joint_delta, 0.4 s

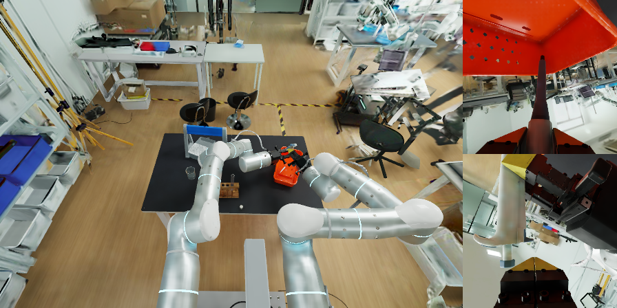R joints -104 95 -9 126 138 81 28, 765 -322 277, 91 39 -12, -41 84 -36, 0. L joints 152 -6 -18 45 107 124 63, 836 -364 174, 41 -90 -16, 90 38 20, 22. Camera -80 48 1269, 63 -1 -77, 1 -100 2

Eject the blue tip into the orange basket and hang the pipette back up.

R490570526550502525514540 L500500500500500500500478
